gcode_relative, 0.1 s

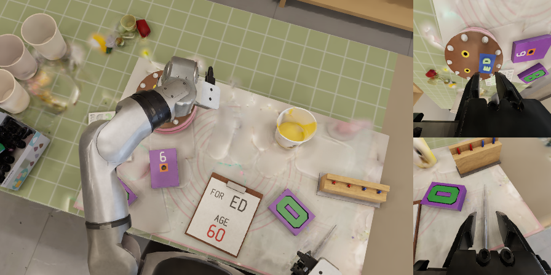R 121 -215 36, 70 -25 -67, -34 -94 0, 35. L 328 179 105, -6 23 -97, -98 -18 1, 25. Camera 78 9 924, 24 8 -97, 31 -95 0

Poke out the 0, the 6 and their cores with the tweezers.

T1 G91 G1 X0.7 Y0.8 Z-2.6 A-0.2 B0.1 C0.1 S34.0
T2 G91 G1 X0.0 Y0.0 Z0.0 A0.0 B0.0 C0.0 S24.9
